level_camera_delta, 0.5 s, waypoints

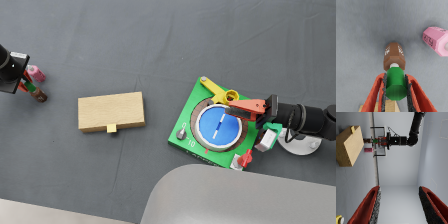R 152 585 208, -99 0 15, 0 -100 0, 43. L -393 691 308, 0 100 0, 20 0 98, 19. Camera 787, 0 95 32, 100 0 0

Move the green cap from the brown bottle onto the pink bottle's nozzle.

R500500500500500500501 L491465559500496500486
